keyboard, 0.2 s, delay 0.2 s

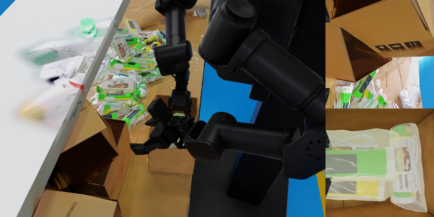R 65 988 748, -4 98 -21, -99 0 15, 40. L -97 826 584, -72 58 39, 47 0 88, 95. Camera 1082, 0 76 65, 100 0 0

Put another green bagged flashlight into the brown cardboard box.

R> d1 f13 x40
